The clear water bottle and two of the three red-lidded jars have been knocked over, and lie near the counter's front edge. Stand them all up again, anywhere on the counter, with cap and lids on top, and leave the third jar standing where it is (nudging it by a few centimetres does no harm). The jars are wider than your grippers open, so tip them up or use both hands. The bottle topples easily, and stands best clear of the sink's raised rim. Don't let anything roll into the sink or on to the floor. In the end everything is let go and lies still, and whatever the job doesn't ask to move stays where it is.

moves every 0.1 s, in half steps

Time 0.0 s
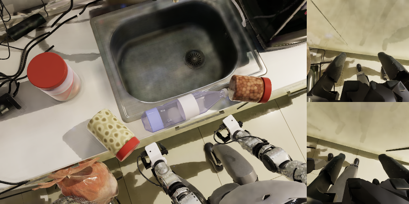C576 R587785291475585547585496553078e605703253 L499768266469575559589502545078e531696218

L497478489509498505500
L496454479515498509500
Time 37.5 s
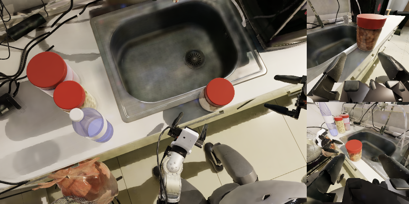C576 R587665300414534538541502591077e648671258 L537694286546526585588500453077e512686202

L492494493
L495498497
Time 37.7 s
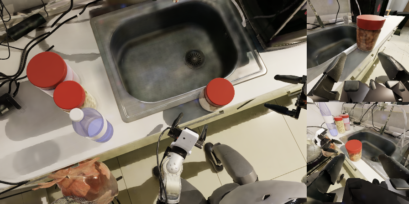C576 R587665300414534538541502591077e648671258 L537694286546525585588500453077e512685201

L494500499
L491500499
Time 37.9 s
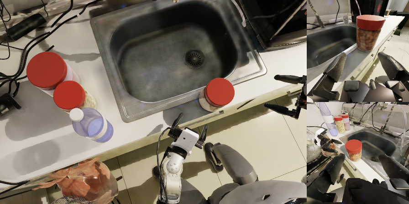C576 R587666300414534538541502591077e648671258 L537694286546525585588500453077e512685201

L491500499
L494500499
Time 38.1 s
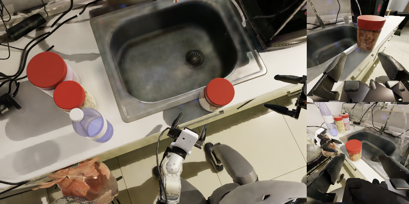C576 R587666300414534538541502591077e648671258 L536693285545525585588500453077e511685201

L496502500
hold
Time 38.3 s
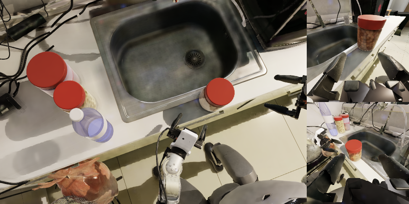C576 R587666300414534538541502591077e648671258 L536694285545525586589500453077e511685201

hold
hold
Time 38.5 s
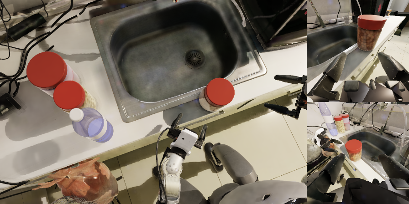C576 R587666300414534538541502591077e648671258 L536694285545525586589500454077e511685201

hold
hold
